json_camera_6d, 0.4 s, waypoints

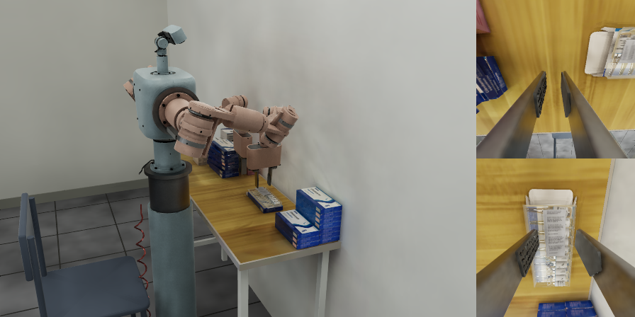R 108 107 2022, -1 89 45, 94 -15 32, 50. L 21 55 2144, 1 94 35, 32 33 -89, 19. Camera 871, 0 -94 -34
{"right": {"position": [0.108, 0.107, 2.022], "rotation": [-0.351, -0.428, 0.833, 0.936, -0.148, 0.318], "gripper": 0.050}, "left": {"position": [0.021, 0.055, 2.144], "rotation": [0.948, -0.120, 0.294, 0.317, 0.328, -0.890], "gripper": 0.019}}

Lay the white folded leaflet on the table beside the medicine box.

{"right": {"position": [0.105, 0.128, 2.033], "rotation": [-0.366, -0.429, 0.826, 0.930, -0.163, 0.328], "gripper": 0.050}, "left": {"position": [0.021, 0.055, 2.144], "rotation": [0.948, -0.120, 0.294, 0.317, 0.328, -0.890], "gripper": 0.020}}
